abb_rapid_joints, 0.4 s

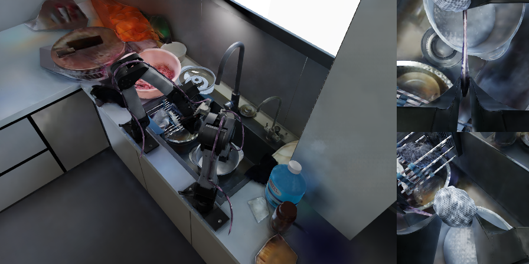R joints 29 100 20 56 -23 1, 283 6 231, 54 76 -36, 76 -63 -17, 45. L joints -12 83 29 -14 36 31, 213 97 207, 17 -64 -75, -80 -53 27, 12. Camera -351 -604 1328, 40 47 -78, 76 -65 0
T_ROB_R: MoveAbsJ [29.1,99.6,19.8,56.3,-23.3,0.9], vmax, fine, tool0;
T_ROB_R: g_MoveTo 44.8;
T_ROB_L: MoveAbsJ [-12.3,83.1,28.9,-13.7,36.0,31.3], vmax, fine, tool0;
T_ROB_L: g_MoveTo 12.0;

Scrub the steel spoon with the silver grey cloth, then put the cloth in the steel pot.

T_ROB_R: MoveAbsJ [31.1,101.0,19.5,55.5,-21.7,0.4], vmax, fine, tool0;
T_ROB_R: g_MoveTo 37.9;
T_ROB_L: g_MoveTo 0.0;
